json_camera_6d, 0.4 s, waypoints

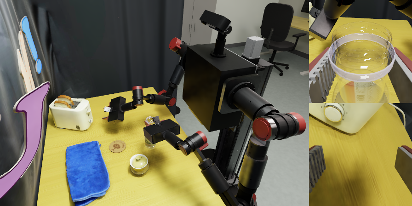R -302 64 1234, -75 21 63, 5 -93 37, 57. L -20 94 1000, -45 -26 85, 88 -26 39, 40. Base. Head 0 57. Camera 847, 0 -83 -56
{"right": {"position": [-0.302, 0.064, 1.234], "rotation": [-0.660, -0.310, -0.684, 0.052, -0.928, 0.370], "gripper": 0.057}, "left": {"position": [-0.020, 0.094, 1.000], "rotation": [-0.122, -0.929, -0.350, 0.884, -0.262, 0.388], "gripper": 0.040}, "base": [0.000, 0.000, 0.000], "head": [0.000, 0.998]}

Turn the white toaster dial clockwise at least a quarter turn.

{"right": {"position": [-0.342, 0.097, 1.202], "rotation": [-0.686, -0.228, -0.691, 0.137, -0.973, 0.185], "gripper": 0.056}, "left": {"position": [-0.008, 0.103, 0.989], "rotation": [-0.125, -0.929, -0.349, 0.884, -0.264, 0.385], "gripper": 0.036}, "base": [0.000, 0.000, 0.003], "head": [0.000, 0.997]}
